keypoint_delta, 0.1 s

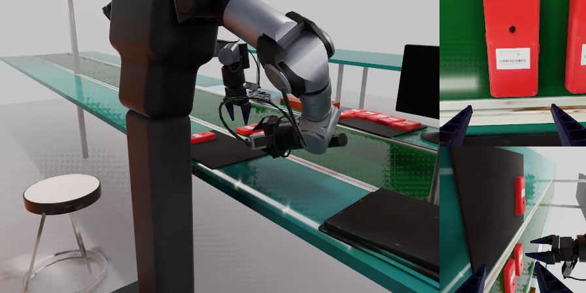R 116 374 1193, -55 34 76, -21 -94 27, 50. L 82 418 1575, 19 97 13, 57 0 -82, 85. Camera 474, 0 32 95, 100 0 0

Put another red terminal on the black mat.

R500500500501505499499496501 L517501511504500498497500504
